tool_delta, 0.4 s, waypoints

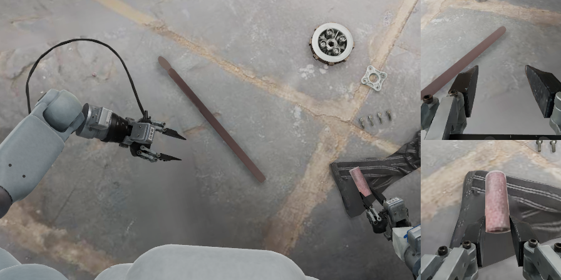R 390 1405 155, -32 64 70, 91 0 41, 26. L -73 1317 251, 85 50 -17, -19 -1 -98, 49. Camera 1442, 0 98 20, 100 0 0

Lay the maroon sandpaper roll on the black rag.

R492500506500500500474 L499500499501501500501
